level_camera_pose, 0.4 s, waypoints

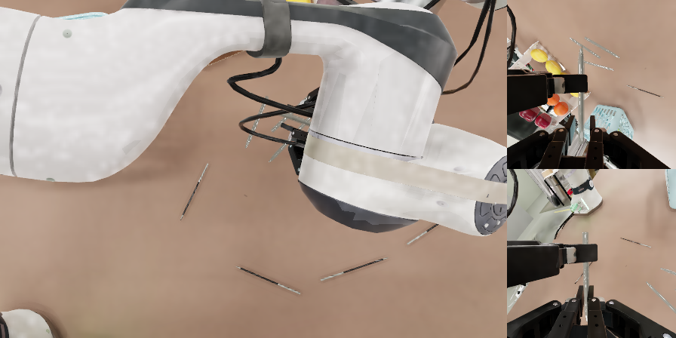R 36 630 346, -54 64 -54, -31 45 84, 8. L -14 597 340, -48 64 60, -40 45 -80, 25. Camera 851, -11 91 40, 99 12 0
R509657336446564446469545584008 L497649335452564560460545420025

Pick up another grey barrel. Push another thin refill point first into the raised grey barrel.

R509659337447565445468545584000
